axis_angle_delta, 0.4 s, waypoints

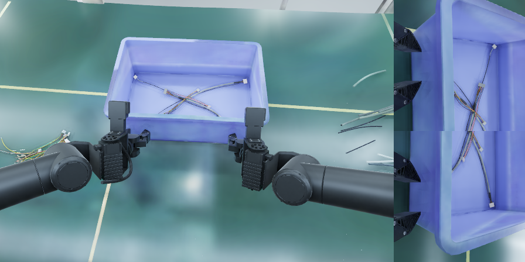R 543 -132 93, 67 0 -74, 0 -100 0, 47. L 542 207 91, 66 0 -75, 0 -100 -1, 47. Camera 164 -3 834, 47 3 -88, 5 -100 0

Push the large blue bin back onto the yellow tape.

right position: 5.2 -0.5 0.7; rotation: 0.03 -0.99 -0.16 4.1; gripper: 4.8
left position: 5.4 -0.5 0.8; rotation: -0.04 -1.00 -0.08 4.0; gripper: 4.6
